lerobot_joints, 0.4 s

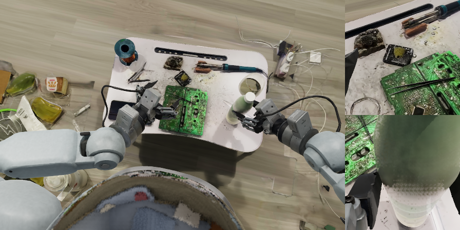R joints -9 9 -49 119 59 -16 -14, 414 -154 395, 43 62 -65, 82 -57 0, 52. L joints 39 -29 37 -135 -60 11 -49, 409 82 411, 80 -33 -50, -38 -92 0, 92. Camera 128 0 1218, 24 6 -97, 24 -97 0
{"right_j1.pos": -9.4, "right_j2.pos": 8.6, "right_j3.pos": -49.2, "right_j4.pos": 119.0, "right_j5.pos": 59.0, "right_j6.pos": -16.3, "right_j7.pos": -13.5, "right_grip.pos": 56, "left_j1.pos": 39.0, "left_j2.pos": -28.7, "left_j3.pos": 37.4, "left_j4.pos": -135.0, "left_j5.pos": -60.5, "left_j6.pos": 11.5, "left_j7.pos": -49.0, "left_grip.pos": 99}

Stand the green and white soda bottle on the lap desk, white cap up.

{"right_j1.pos": -9.7, "right_j2.pos": 8.9, "right_j3.pos": -49.2, "right_j4.pos": 118.6, "right_j5.pos": 58.7, "right_j6.pos": -15.7, "right_j7.pos": -13.3, "right_grip.pos": 12, "left_j1.pos": 39.0, "left_j2.pos": -28.7, "left_j3.pos": 37.4, "left_j4.pos": -135.0, "left_j5.pos": -60.5, "left_j6.pos": 11.5, "left_j7.pos": -49.0, "left_grip.pos": 100}
